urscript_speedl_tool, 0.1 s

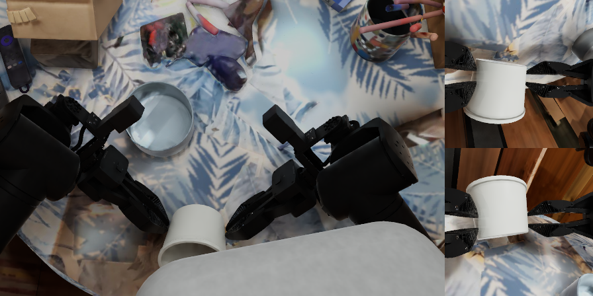R 16 817 36, -73 49 -48, 8 76 65, 15. L -105 814 46, 65 49 -58, -1 -75 -66, 15. Camera 894, 0 98 22, 100 0 0

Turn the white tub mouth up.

speedl(in_tool([-0.014, -0.004, 0.061, 0.46, 0.06, 0.45]), a=5) # right
rq_move(215) # right
speedl(in_tool([-0.057, 0.005, 0.016, -0.45, 0.02, -0.46]), a=5) # left
rq_move(216) # left
